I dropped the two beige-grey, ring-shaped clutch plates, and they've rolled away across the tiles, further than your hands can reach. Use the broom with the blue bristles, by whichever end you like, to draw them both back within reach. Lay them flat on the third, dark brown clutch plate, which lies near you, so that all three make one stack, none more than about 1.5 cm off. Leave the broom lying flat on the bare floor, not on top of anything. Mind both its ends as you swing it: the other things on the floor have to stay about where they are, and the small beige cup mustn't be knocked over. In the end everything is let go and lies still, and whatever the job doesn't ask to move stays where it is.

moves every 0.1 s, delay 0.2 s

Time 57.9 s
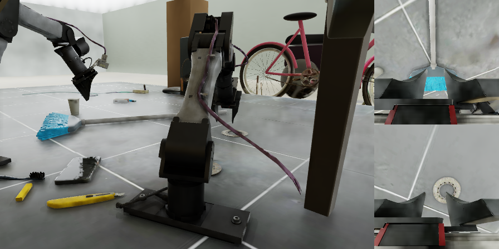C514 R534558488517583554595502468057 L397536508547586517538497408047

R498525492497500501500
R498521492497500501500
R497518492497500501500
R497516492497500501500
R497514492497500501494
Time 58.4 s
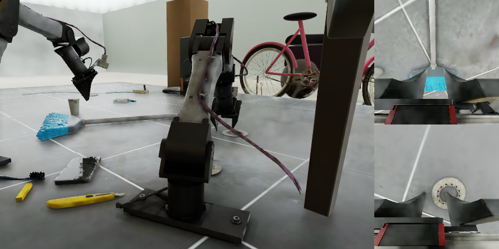C514 R534563488517583554595502468057 L397536508547586517538497408047

R497513492497500501494
R497513492497500501488
R497513492497500501488
R496513491496500502488
R495513491496499502488
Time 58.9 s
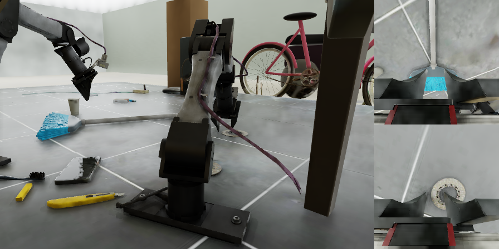C514 R535563488518582554595501468041 L397536508547586517538497408047

R495512491496499502488
R495512491496499502488
R495512492496499502488
R496512492496499502488
R496512493496499502488
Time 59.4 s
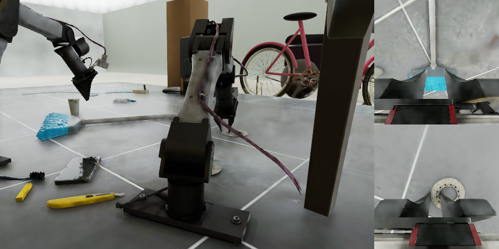C514 R535563488518582554595501467024 L397536508547586517538497408047

R496512493496499502494
R496511494497499502494
R496505494497499502494
R496499494497499502504
R497485495497499502500
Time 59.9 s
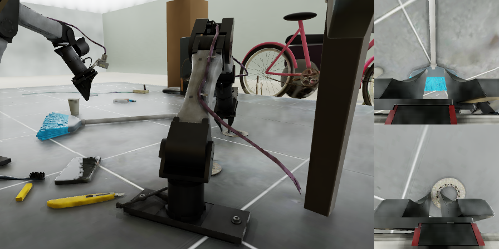C514 R535563487518582554595501467024 L397536508547586517538497408047

R497471496
R499465503
R501460512506500499500
R503460519509500498500
R504462522511500498500
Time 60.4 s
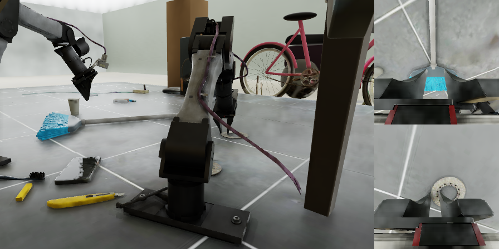C514 R533563480515589543595500468023 L397536508547586517538497408047

R504464522511500497500
R504467520510500498500
R504467520510500498500
R504467520511500498500
R503471517509500498500
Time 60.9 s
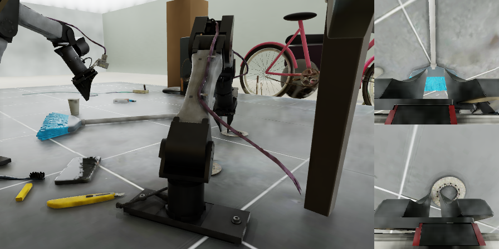C514 R533560481515589544595500468023 L397536508547586517538497408047

R502478511507500498500
R501482508505500499500
R501487504503500499500
R501488503
R500491501
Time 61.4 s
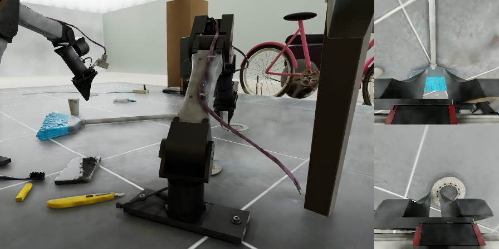C514 R534556485516585550595501467023 L397536508547586517538497408047

R500492500
R500493500
R500495500
hold
hold
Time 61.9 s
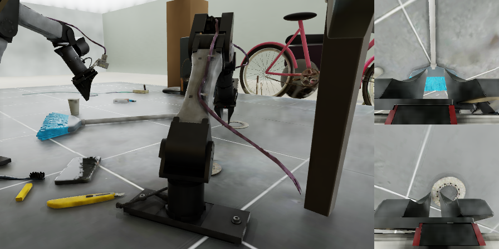C514 R534553486517584551595501467023 L397536508547586517538497408047

R500502499
hold
R500502499
R500502499
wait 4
R498501493
R497501488500499500500
R493500474499498500500
R489500464499496500500
R491501470499497500500
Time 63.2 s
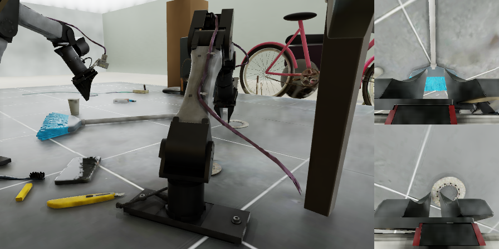C514 R533552481517584552595501468023 L397536508547586517538497408047

R490501469499496500500
R489504465498495500500
R486506456497494501500
R490505470498495500500
R490504471498495500500
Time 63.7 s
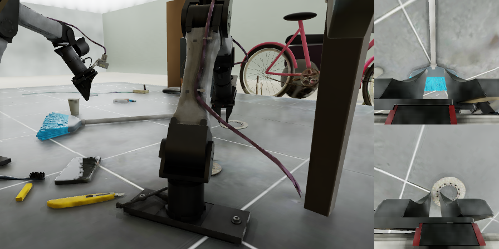C514 R529550467515584553596502470023 L397536508547586517538497408047

R489506467498495500500
R486507457497494500500
R490505470498495500500
R490505470499495500500
R489507466498494500500
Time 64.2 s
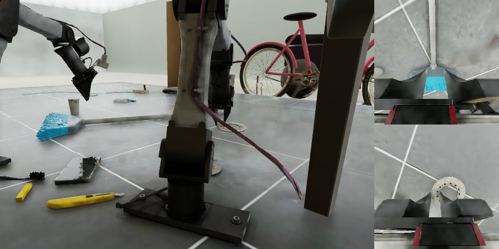C514 R525548455513584553596502474023 L397536508547586517538497408047

R486509456497494500500
R490507470498495500500
R490506470498495500500
R489508466497494500500
R486509457497494501500
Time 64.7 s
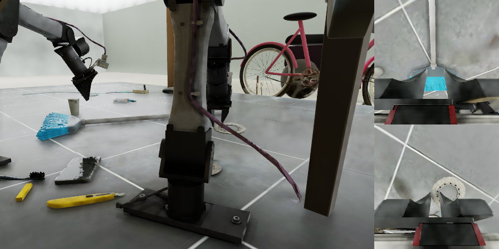C514 R521547443512583555597501477023 L397536508547586517538497408047

R490508469497495501500
R490509468496495501500
R489511463496495500500
R486511454496494501500
R490509468497495500500
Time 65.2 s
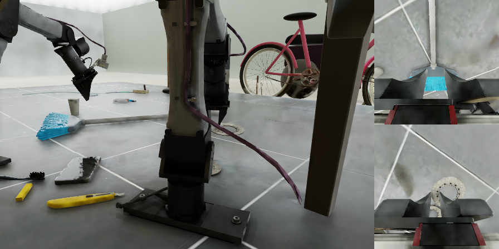C514 R517545429509583556598502482023 L397536508547586517538497408047

R490509469496495501500
R489512464495495501500
R487512458495495501500
R491509470497495500500
R492510475497496500500
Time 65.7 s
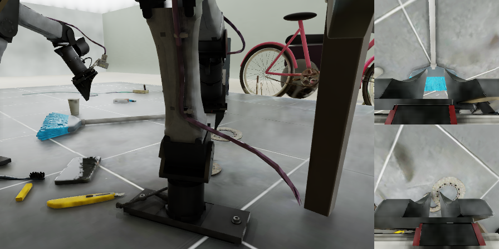C514 R512544414507582556599501486023 L397536508547586517538497408047

R493512476495496501500
R493513476494496501500
R494512480495496501500
R494512483496497501500
R495513485495497501500
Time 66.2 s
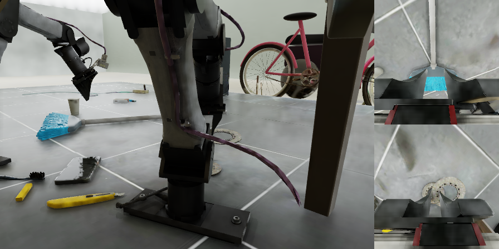C514 R510543406506582557599501489023 L397536508547586517538497408047

R495512486495497501500
R496513487495497501500
R496513486495497501500
R495513487495497501500
R496513489495498501500
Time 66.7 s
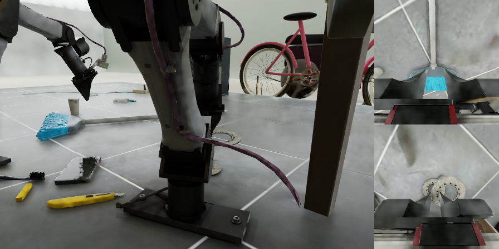C514 R509543402505581558599501490023 L397536508547586517538497408047

R497513492495498501500
R498513494494498502500
R498514494494498502500
R498513494494498502500
R498513495494498501500
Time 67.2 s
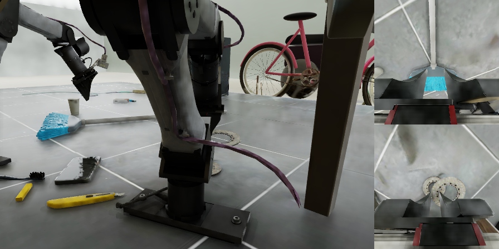C514 R508543401505581558600501490023 L397536508547586517538497408047

R498511496495498501500
R499508497497499501500
R499504498
hold
hold
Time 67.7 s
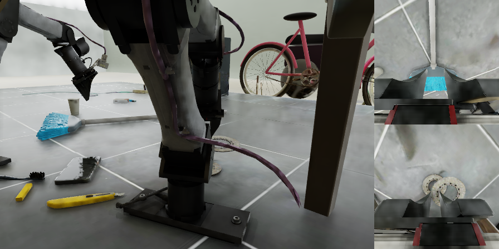C514 R508546399503584554600502492023 L397536508547586517538497408047

hold
R497503501
R493506501
R485514503
R478519505
R478523504500503499500
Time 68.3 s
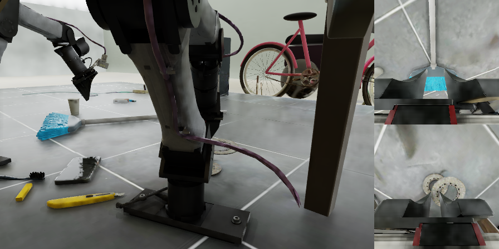C514 R504549400500584554600503496023 L397536508547586517538497408047

R482524503499505499500
R490522502499507499500
R496519500499507499500
R501514500500506498500
R502511501500505498500
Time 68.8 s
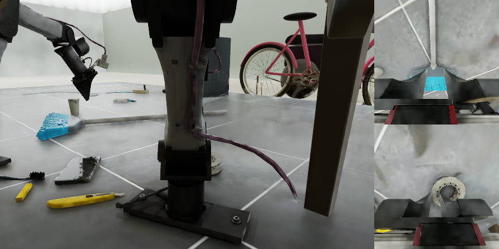C514 R497559401500584554600503496023 L397536508547586517538497408047

R502506501501504498500
R502503501501503499500
R502501502501503499500
R501500502501503499500
R501500502501503499514
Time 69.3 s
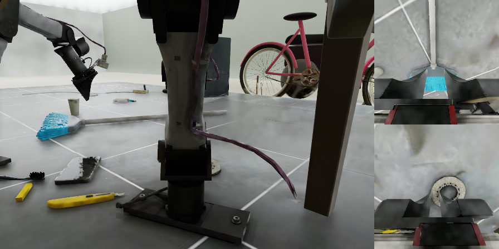C514 R497561401501584554600503494023 L397536508547586517538497408047

R501500501501503499514
R501500501500502499510
hold
hold
hold
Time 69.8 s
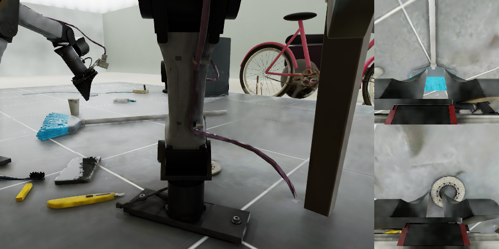C514 R498561401503584554600502492036 L397536508547586517538497408047

R500495500
R500490501
R500475501501500500505
R500459506503500500505
R499442513506500500511
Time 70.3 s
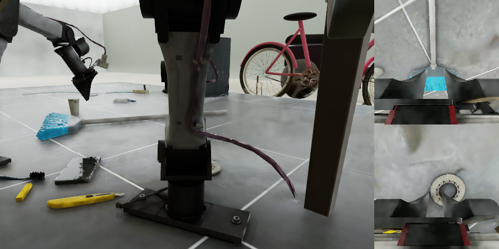C514 R498561398503587549600501492038 L397536508547586517538497408047

R499435515507499500508
R499436512506499500511
R500439511506499500507
R500451509505499500507
R500463508505499500500
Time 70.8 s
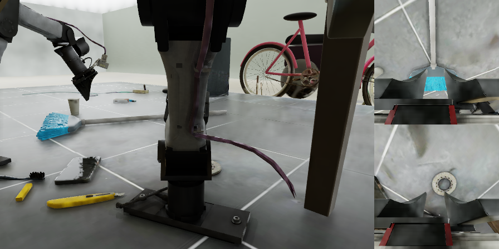C514 R498538400503586551600501491055 L397536508547586517538497408047

R500477506503499500500
R500485504
R500489504
R500490504
R500489504
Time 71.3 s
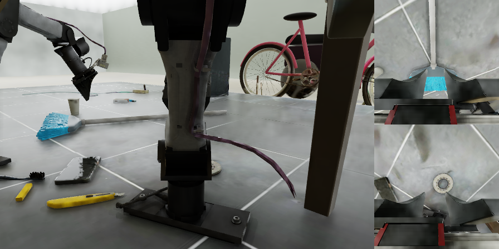C514 R498533400503585552600501491058 L397536508547586517538497408047

R500489504
R500491503
R500495501
R500498500
hold
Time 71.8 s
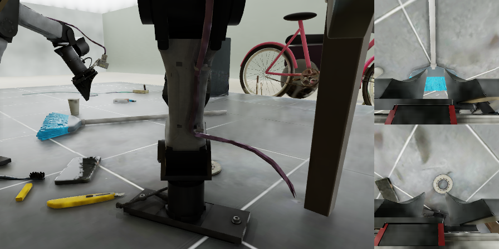C514 R498531401503584554600501491058 L397536508547586517538497408047

hold
hold
hold
hold
hold
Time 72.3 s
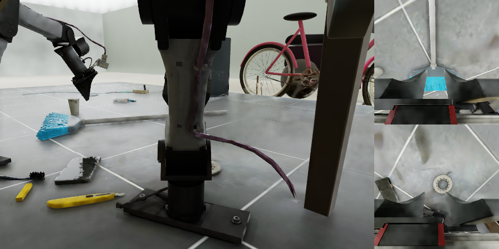C514 R498531401503584554600501492058 L397536508547586517538497408047

hold
hold
hold
hold
hold
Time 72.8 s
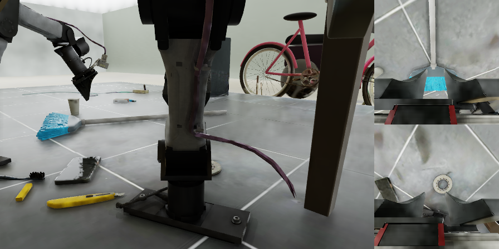C514 R498531401503584554600501492058 L397536508547586517538497408047

hold
hold
hold
hold
hold
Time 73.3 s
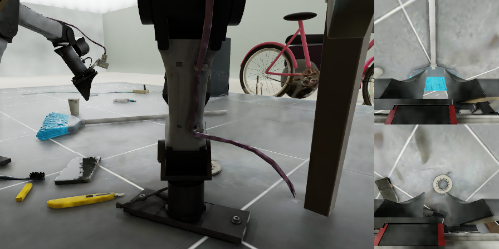C514 R498531401503584554600501492058 L397536508547586517538497408047

done
